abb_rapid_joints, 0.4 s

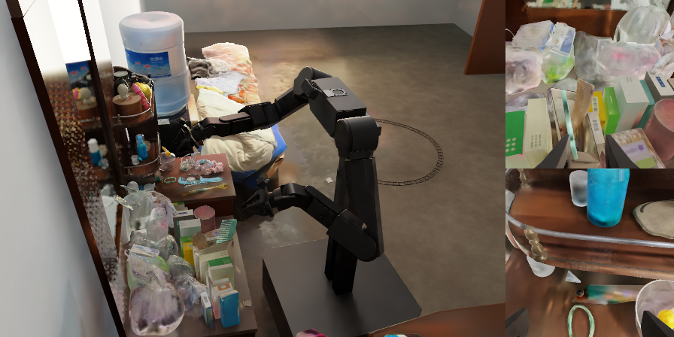R joints -26 40 29 -96 -43 -25 40, 668 -317 155, 87 2 -49, 2 -100 0, 71. L joints 1 -30 -40 129 13 41 -38, 481 148 158, 93 -17 -31, -16 -98 6, 23. Torso joints 80. Base. Camera 796 1465 1254, -21 -80 -56, -97 25 0
T_ROB_R: MoveAbsJ [-26.4,40.5,29.3,-96.1,-42.8,-25.0,40.2], vmax, fine, tool0;
T_ROB_R: g_MoveTo 70.9;
T_ROB_L: MoveAbsJ [0.5,-29.9,-40.3,128.8,12.7,41.2,-38.4], vmax, fine, tool0;
T_ROB_L: g_MoveTo 22.7;
Set_torso [80.0];
Set_base [0.0,0.0,0.0];

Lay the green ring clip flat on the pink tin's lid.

T_ROB_R: MoveAbsJ [-24.4,37.9,30.4,-88.2,-42.4,-18.8,40.6], vmax, fine, tool0;
T_ROB_R: g_MoveTo 51.2;
T_ROB_L: g_MoveTo 22.8;
Set_base [0.0,0.0,-0.1];
